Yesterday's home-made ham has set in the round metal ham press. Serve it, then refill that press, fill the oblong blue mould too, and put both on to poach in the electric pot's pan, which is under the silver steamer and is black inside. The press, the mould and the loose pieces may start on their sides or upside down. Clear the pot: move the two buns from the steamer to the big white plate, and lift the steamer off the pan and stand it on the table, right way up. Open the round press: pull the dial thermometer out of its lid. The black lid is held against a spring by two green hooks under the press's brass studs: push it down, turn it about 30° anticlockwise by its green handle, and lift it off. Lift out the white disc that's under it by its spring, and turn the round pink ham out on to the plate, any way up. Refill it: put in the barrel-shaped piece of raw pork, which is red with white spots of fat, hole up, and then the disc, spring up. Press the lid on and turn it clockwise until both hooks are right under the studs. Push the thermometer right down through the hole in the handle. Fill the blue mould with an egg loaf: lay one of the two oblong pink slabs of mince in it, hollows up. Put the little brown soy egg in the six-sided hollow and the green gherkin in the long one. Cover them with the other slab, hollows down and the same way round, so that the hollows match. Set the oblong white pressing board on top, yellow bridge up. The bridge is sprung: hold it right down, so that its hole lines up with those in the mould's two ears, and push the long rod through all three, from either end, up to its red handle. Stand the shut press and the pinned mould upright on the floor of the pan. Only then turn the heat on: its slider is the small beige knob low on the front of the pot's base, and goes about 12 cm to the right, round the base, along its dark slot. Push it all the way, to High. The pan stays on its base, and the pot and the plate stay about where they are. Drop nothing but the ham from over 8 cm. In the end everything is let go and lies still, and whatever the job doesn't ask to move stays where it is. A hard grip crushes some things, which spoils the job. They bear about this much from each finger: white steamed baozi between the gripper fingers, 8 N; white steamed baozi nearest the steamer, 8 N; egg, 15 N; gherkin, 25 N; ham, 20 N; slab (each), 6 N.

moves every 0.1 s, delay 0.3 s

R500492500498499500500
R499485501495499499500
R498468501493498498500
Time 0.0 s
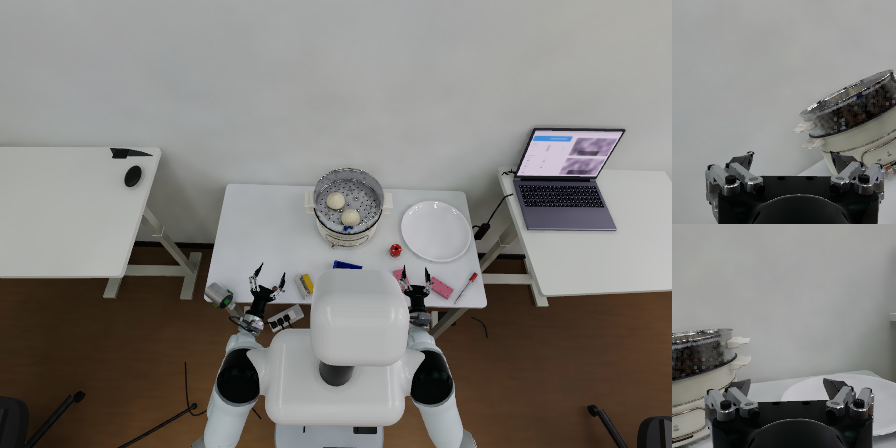C559 R573819395507504600599509492084e579788234 L441810387528499596585546476084e414784230

R497459501490497498500
R490454507489496498500
R483456513488495497500
R475464522488495497500
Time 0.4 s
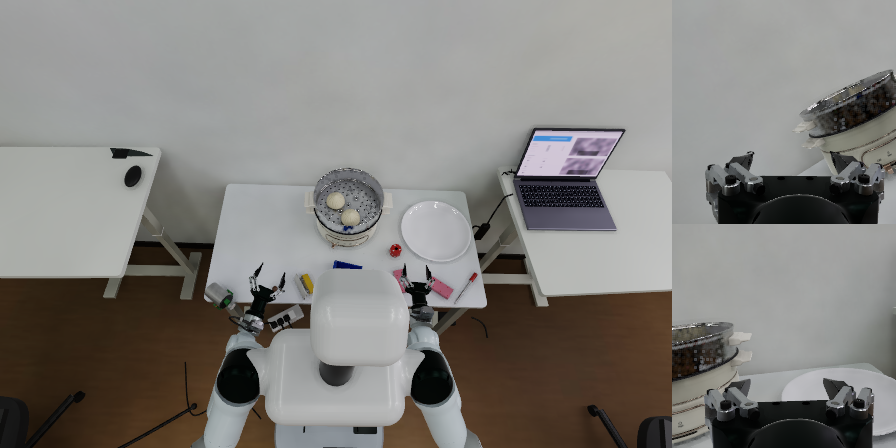C559 R573813395506516599599508493084e583786234 L441810387528499596585546476084e414784230

R470470528489496497500
R465477532491496498500
R464479535492496499500e536508583
R464485534492496500500e562482597
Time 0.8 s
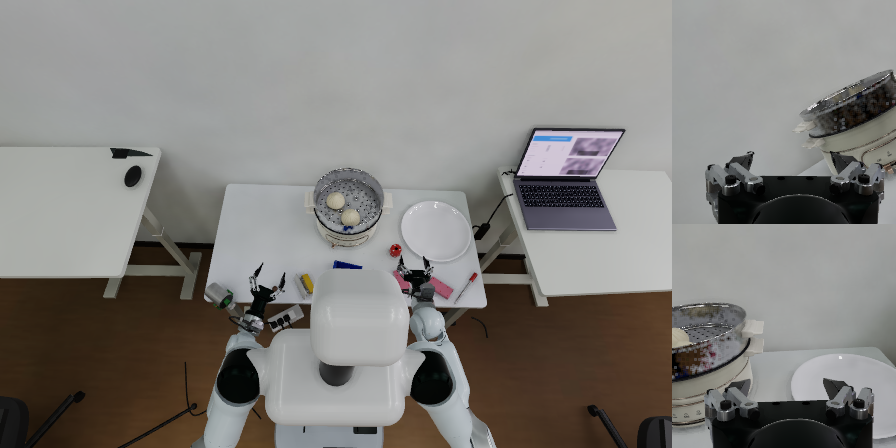C559 R566804400502538592600503497084e591787244 L441810387528499596585546476084e414784230

R469489534491494494500
R472489534491495494500
R470487536491496496500e519468594
R471487536491497496500e507467589
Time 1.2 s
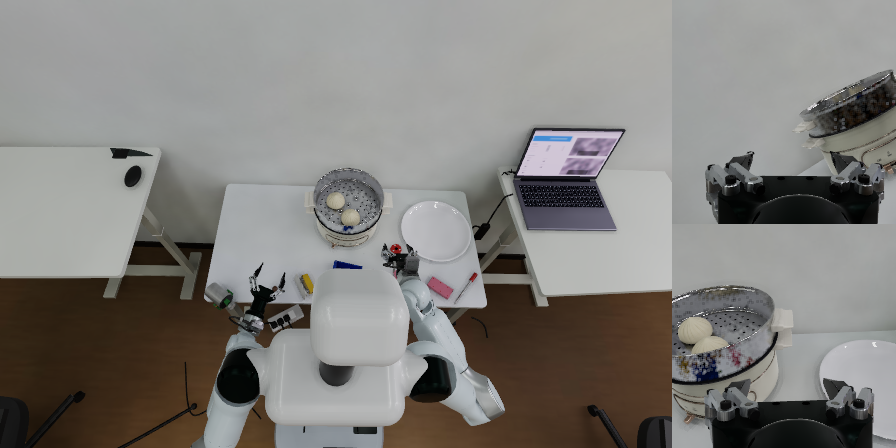C559 R551801410497554584600504501084e602790275 L441810387528499596585546476084e414784230

R472485537492497496500
R469486537492497497500
R465488535491496498500e484464570
R465489535491496498500e482458566
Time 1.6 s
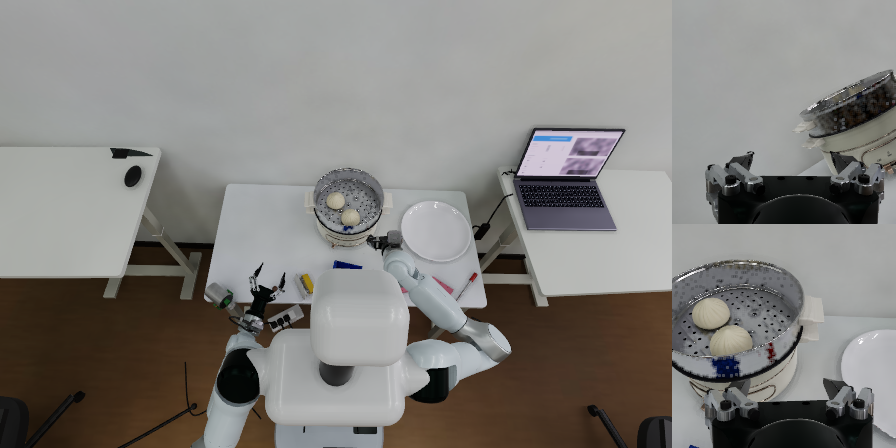C559 R539802421496569573600500506084e610779310 L441810387528499596585546476084e414784230

R469488536491497498500
R468493535490497498500
R466498533489497497500e471442554
R476508526490497497500e476446541
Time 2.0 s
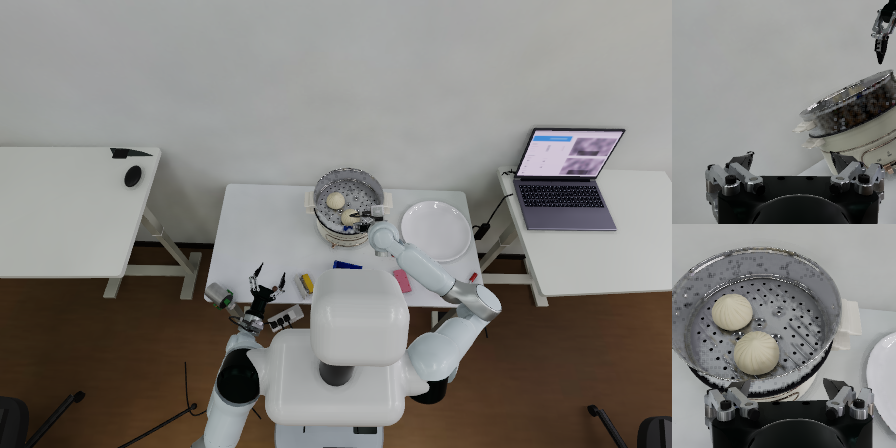C559 R525802433494580560599499511084e603765336 L441810387528499596585546476084e414784230

R487514522493498497500
R496518515496499498500
R497516510e493482509
R500508505e498485505
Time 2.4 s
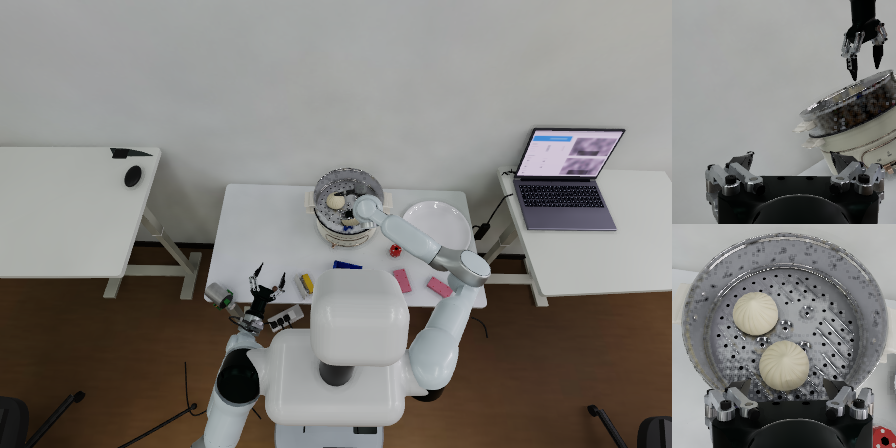C559 R514807444493590544599499516084e594747354 L441810387528499596585546476084e414784230

R503499504
R500497503
hold
hold
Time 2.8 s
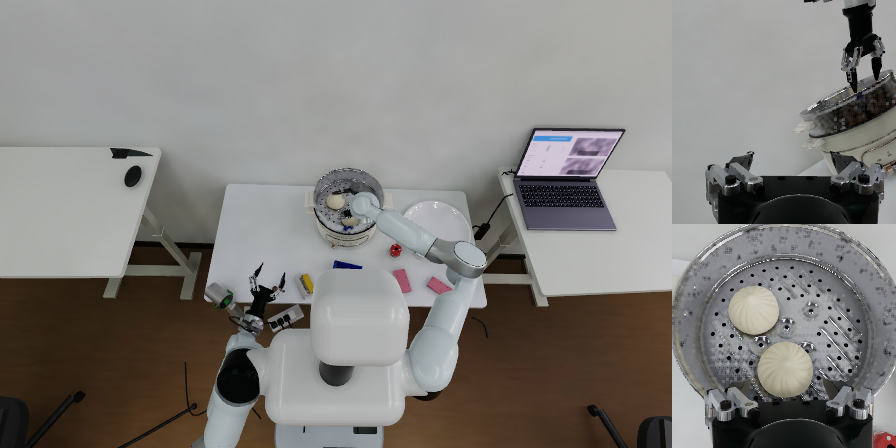C559 R513812446494590543599499517084e591742357 L441810387528499596585546476084e414784230

hold
R499508503
R498516506
R498528508e490497506
R497535511e487495508
R501527512
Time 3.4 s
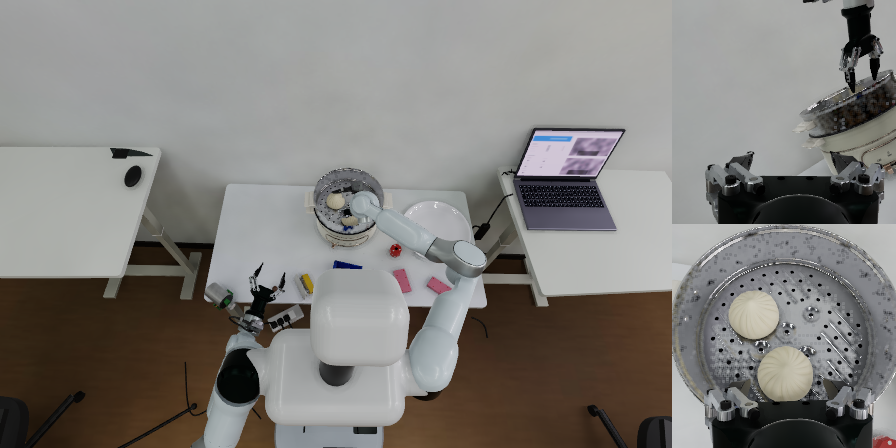C559 R513813447493590543599499517084e591742358 L441810387528499596585546476084e414784230

R500518510
R499510504499501500482e493490506
R500506499499501500482e496484506
R501498502501500499488
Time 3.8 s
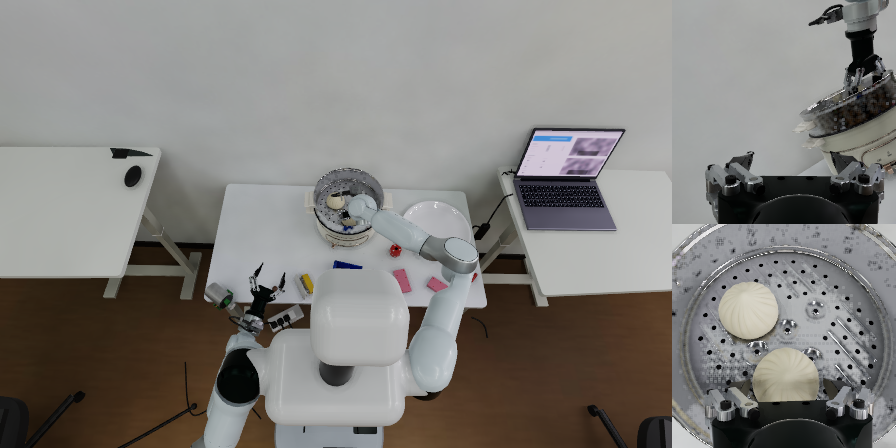C559 R512824452494590543599499517084e587741360 L441810387528499596585546476084e414784230

R500497502500499499494
R499499500500499500494
R499499501500500500494
R500500500500500500504
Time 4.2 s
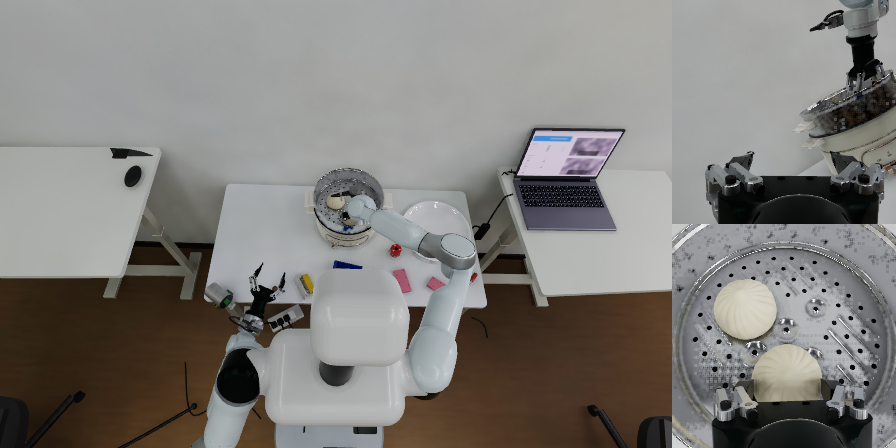C559 R512826452494590542599499516073e586738361 L441810387528499596585546476084e414784230

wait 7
R500491500
R500482500
R500466502
R500455502e505467502
R508449504501502501500e509461500
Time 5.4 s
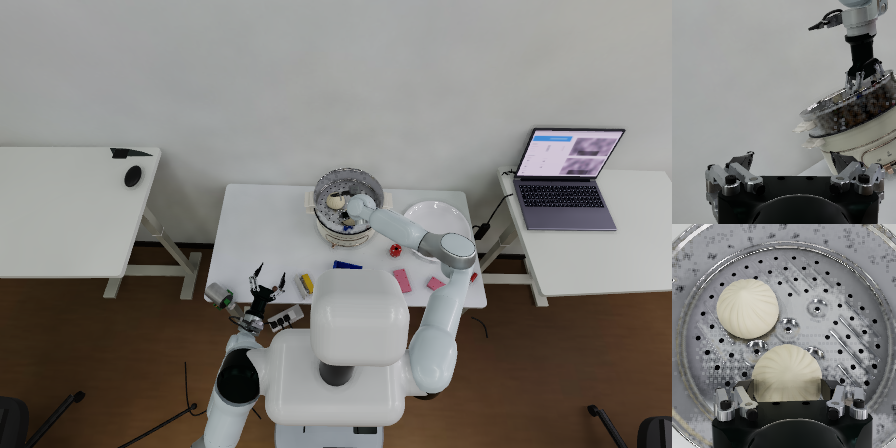C559 R512823452494591542599499516072e586735362 L441810387528499596585546476084e414784230

R520448507502503499500
R544459508502505499500
R560470508501508500500
R573484509500510500500e534483479
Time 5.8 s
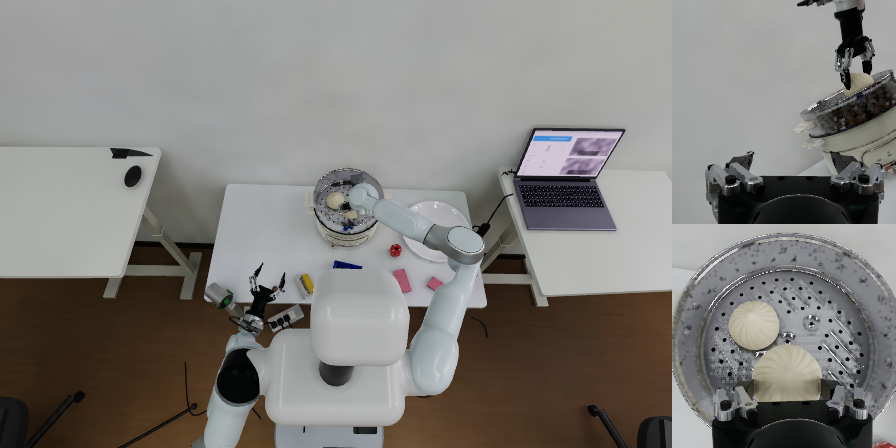C559 R515806452495591542599499514072e590726360 L441810387528499596585546476084e414784230

R574491509500510500500e531485478
R576496508500510499500
R576497508501510500500
R576500508500510500500
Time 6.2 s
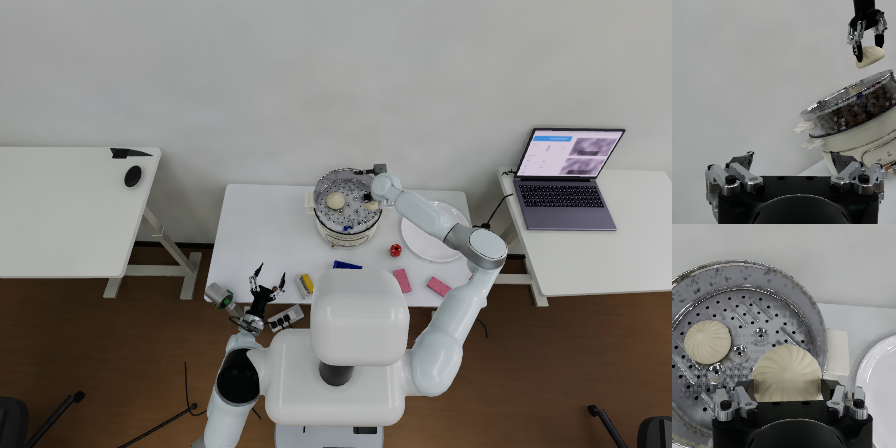C559 R536798454498591542600499506072e599720355 L441810387528499596585546476084e414784230

R577501507500510500500
R577498508500510499500
R577497508500510499500e507471488
R577495509501510499500
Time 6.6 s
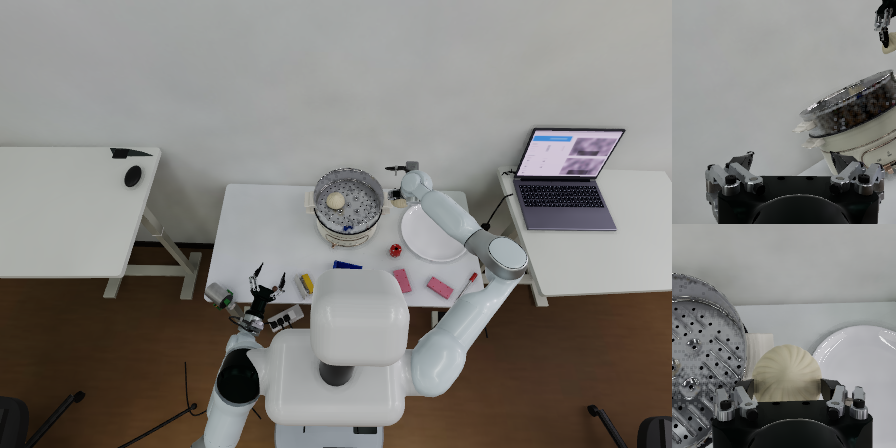C559 R567798457503591542600500492072e609715346 L441810387528499596585546476084e414784230

R577496509501510499500
R573509508500511499500
R569520508500511498500
R549544504500510499500
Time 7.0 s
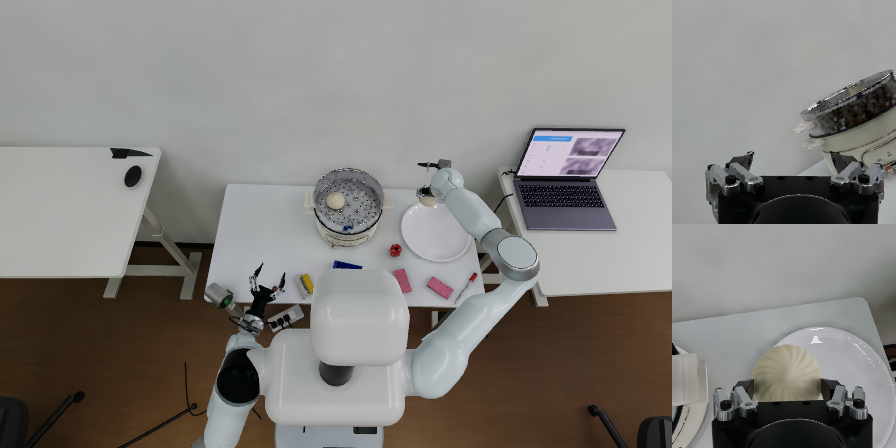C559 R593798459508591541598500481072e612708343 L441810387528499596585546476084e414784230

R538563500499510499500
R525574497498509499500
R520574498498509499500
R515576497498508500500
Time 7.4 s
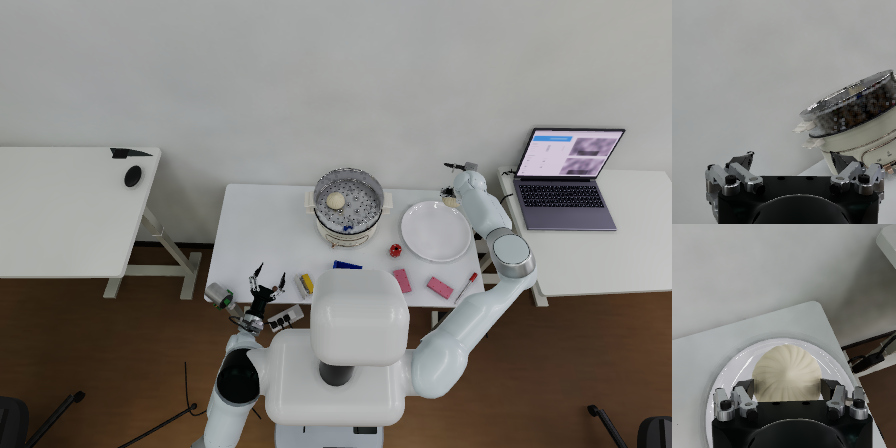C559 R617808463514590541594500467072e610711345 L441810387528499596585546476084e414784230

R515575498499508500500
R513568497498507499500
R511561497498506499500
R503546499499503500500
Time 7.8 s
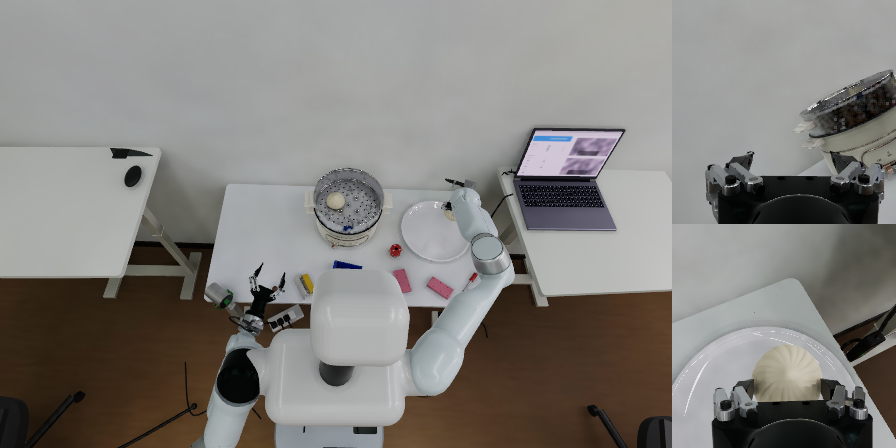C559 R628839463520590539589500454072e601730352 L441810387528499596585546476084e414784230

R498536497
R497521498
R498512498
R499505500500500499514
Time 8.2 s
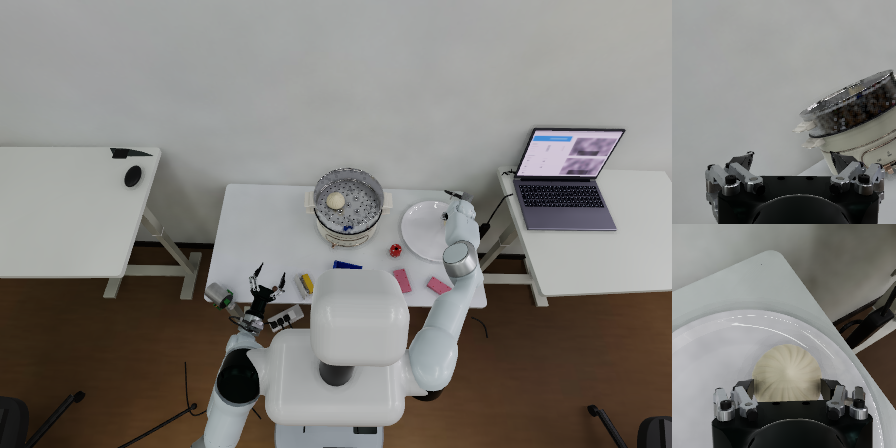C559 R631855463522591536586500449072e591747356 L441810387528499596585546476084e414784230

R499503499500500499512
R500502499500500500509
Re499503499
R502500500
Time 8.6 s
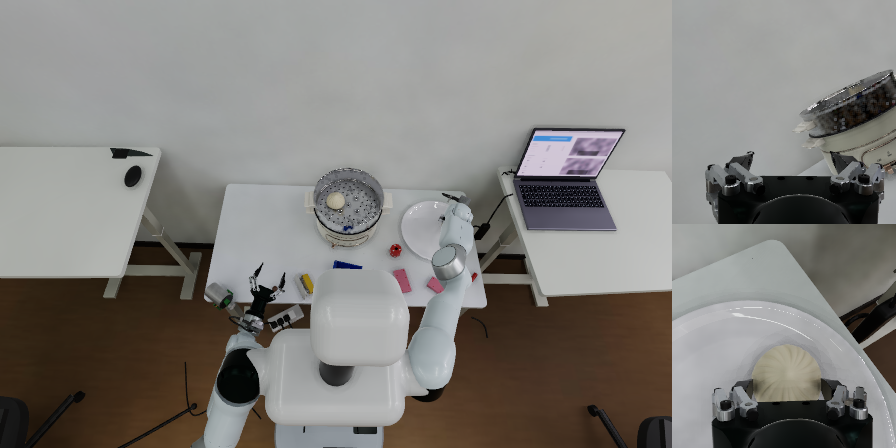C559 R630859463522590536586499449077e585753357 L441810387528499596585546476084e414784230

R498503499
R500502499
hold
hold
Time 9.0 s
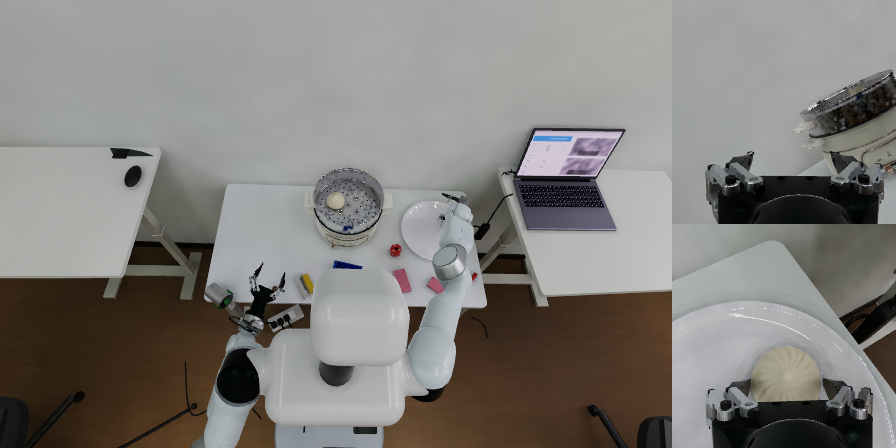C559 R630859463522590536586499449083e586753357 L441810387528499596585546476084e414784230

hold
hold
R498492497
R496484494
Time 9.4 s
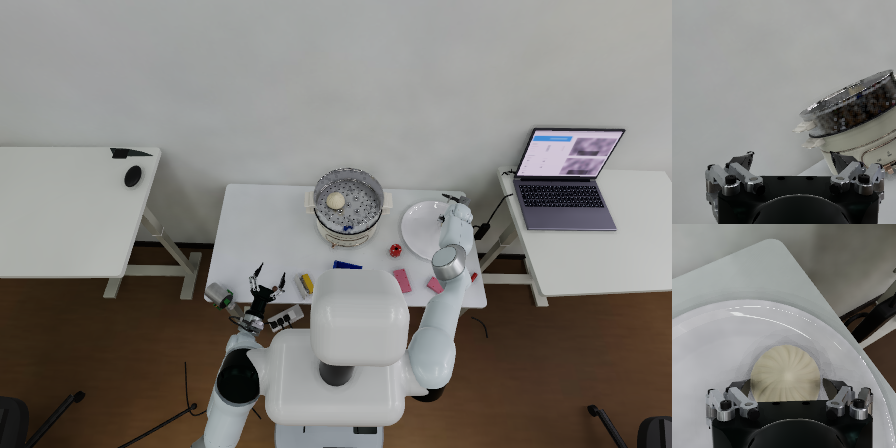C559 R630859463522590536586499449083e586753357 L441810387528499596585546476084e414784230

R494466490
R496454487
R490444491502496501500
R487438496503491501500
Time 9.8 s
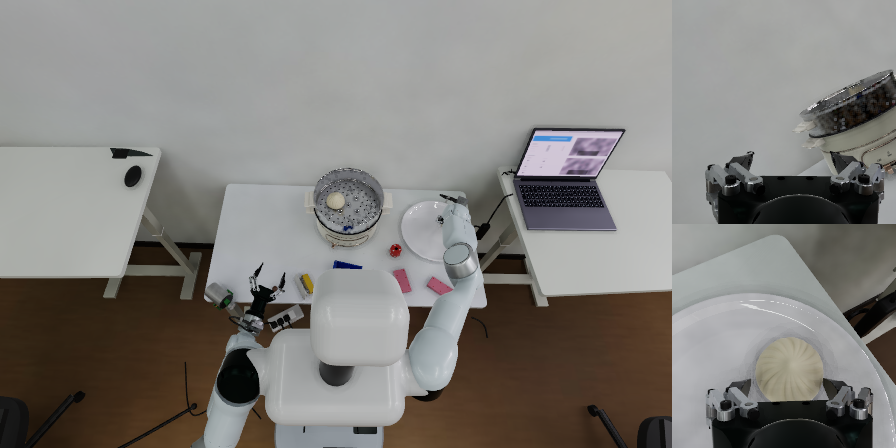C559 R628857460523591535586498450083e594744355 L441810387528499596585546476084e414784230

R484431501503487501500
R482428503503485501500
R477428506505484501500e522468475
R473431505505484501500e518472476
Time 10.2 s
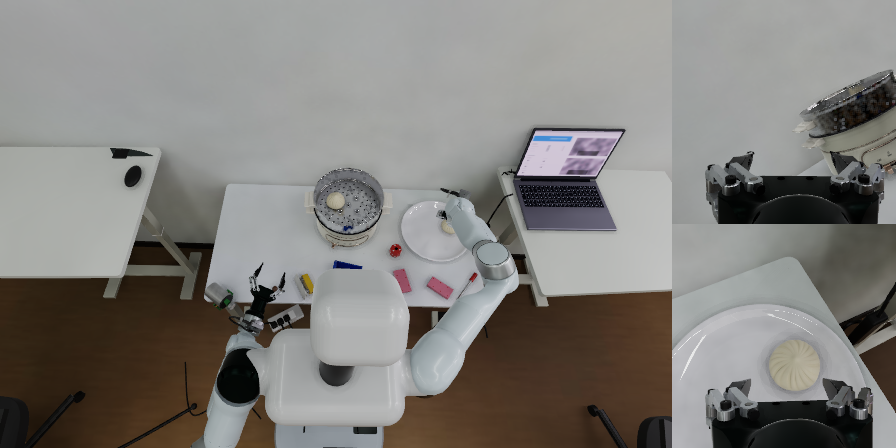C559 R622837457519590538591499458083e609726347 L441810387528499596585546476084e414784230

R458444505504483502500
R447454507504481501500
R435474506504481501500
R431487507504483501500
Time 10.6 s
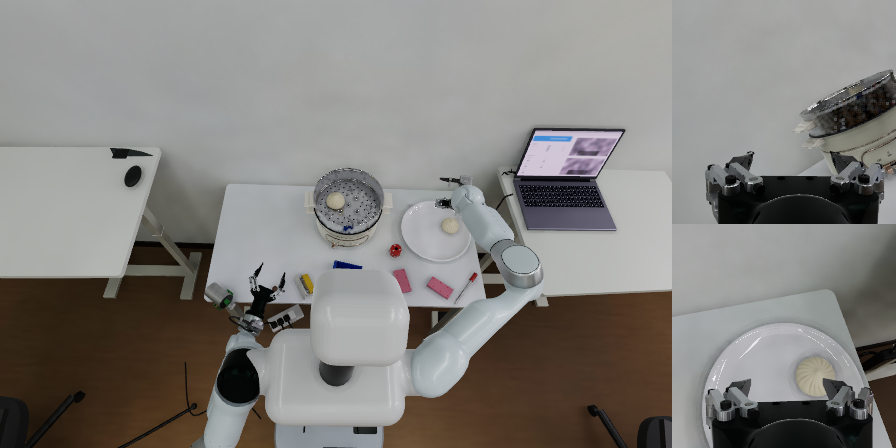C559 R609809458507589546599501484083e616713338 L441810387528499596585546476084e414784230

R427496505502483501500
R427497505502482500500e480488519
R426499505503482500500e477488521
R428498505503483499500
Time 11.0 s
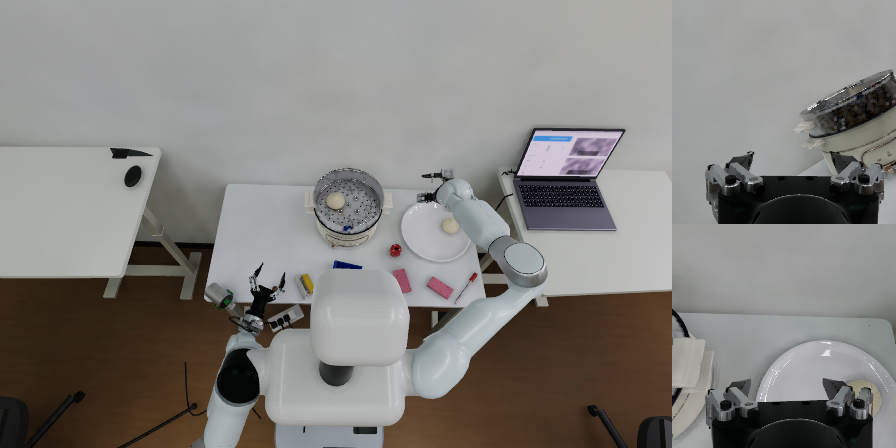C559 R582802460493587550600503509083e614708340 L441810387528499596585546476084e414784230

R427498505503483500500
R426499504502482500500
R427502504502483500500
R428501506503483500500
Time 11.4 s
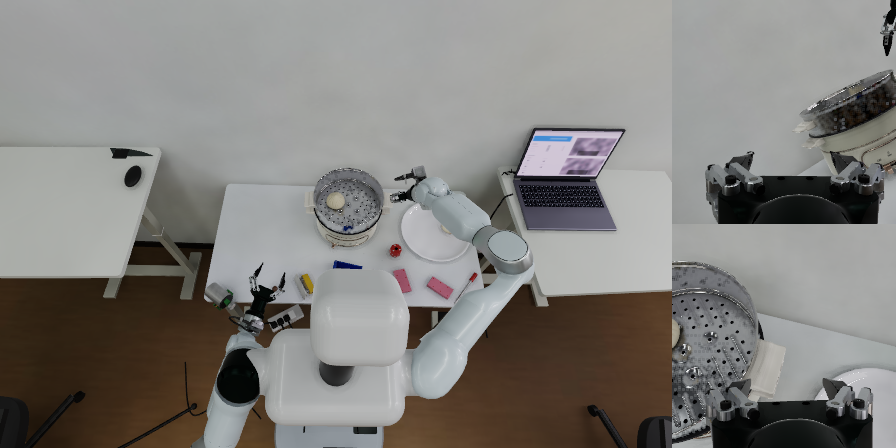C559 R557801462482585550595502530083e607706347 L441810387528499596585546476084e414784230

R427507504502483500500e460498525
R428511504502483500500e456501525
R437520504503484499500
R444526505502486500500
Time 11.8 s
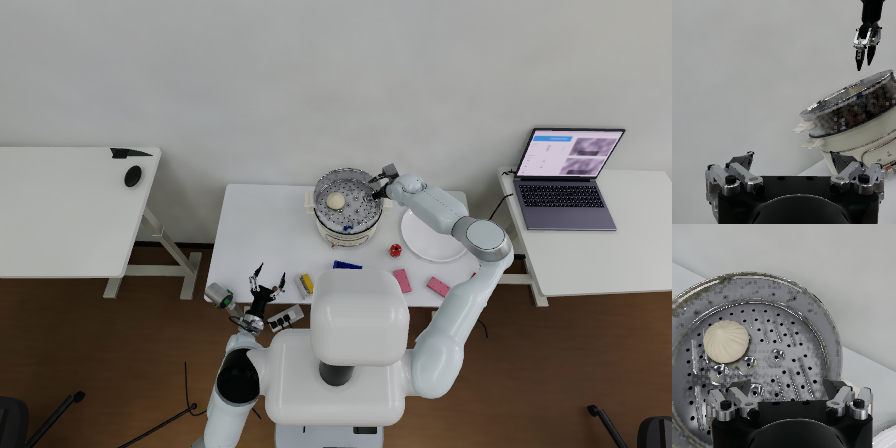C559 R524802464468582547584502555083e593706357 L441810387528499596585546476084e414784230

R466527504500492500500
R482521506
R495511504
R498504501
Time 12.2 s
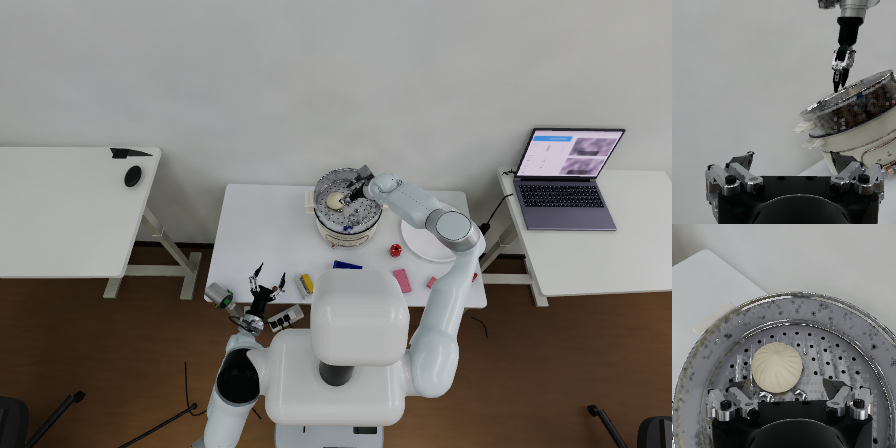C559 R505808466460581542573500569083e581709364 L441810387528499596585546476084e414784230

hold
hold
hold
R496507503
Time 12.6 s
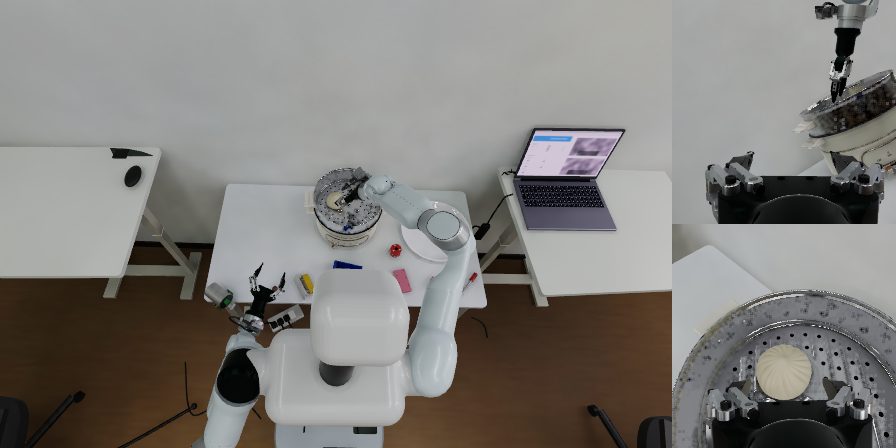C559 R502812467460581542572500570083e575714366 L441810387528499596585546476084e414784230

R492515505
R487525507
R484531510
R486527509
R489522506
R494511504501500499486
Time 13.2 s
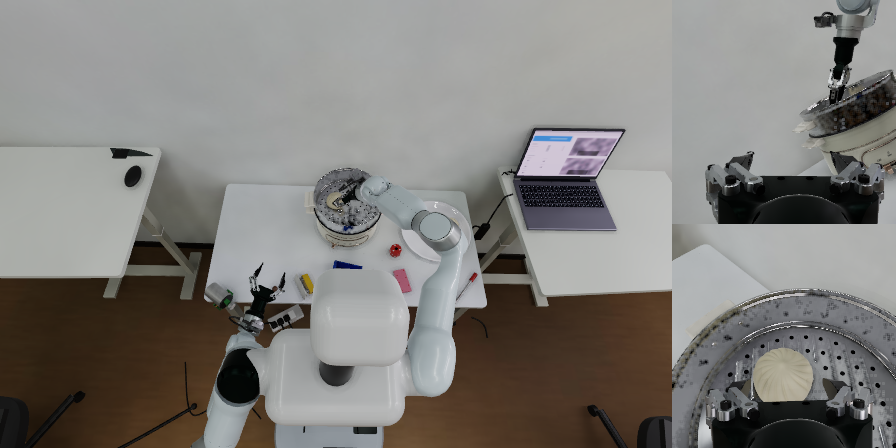C559 R498820471460581542572500569083e571719368 L441810387528499596585546476084e414784230

R497505501501500499486
R499501500500500500490
hold
hold
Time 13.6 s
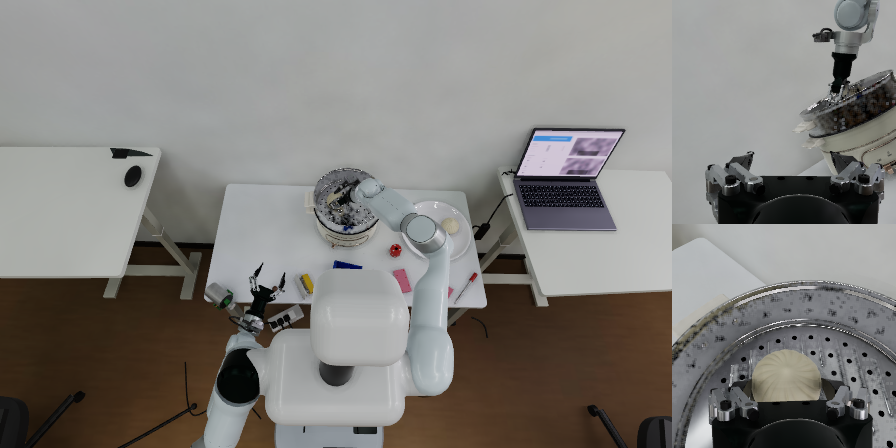C559 R496825473460581543572499569076e565724369 L441810387528499596585546476084e414784230

hold
R500492499 L504499504498502503460
R500483499 L507499508496505506460
R500466501 L514493515494509511464
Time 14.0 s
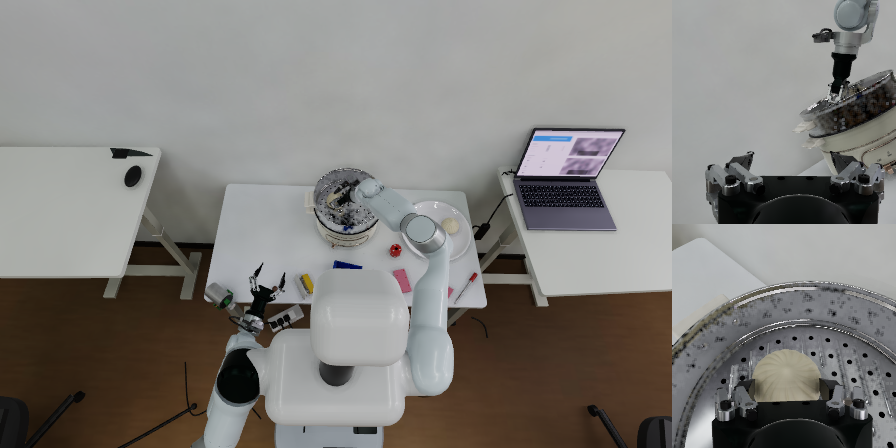C559 R495825473460581543572499569071e565724369 L441810387528499596585546476084e414784230

R500453503 L517492520492511514483
R507447505501501500500 L520487522493513516493
R514447504501503500500 L520489523493513516500
R537456505502508501500 L520489523492513516500
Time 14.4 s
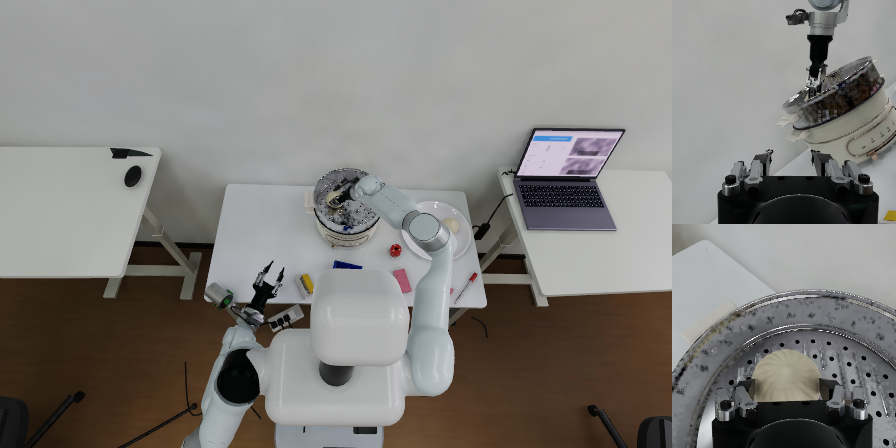C559 R495818471460582541572499570071e567719369 L445811391536512593577553463041e407784235

R555465504501511501500 L521489522492513516500
R570479503500514500500 L521487523493513516500
R572485504501514500500 L521489523492513515500
R571493501500513501500 L520489524492513515500
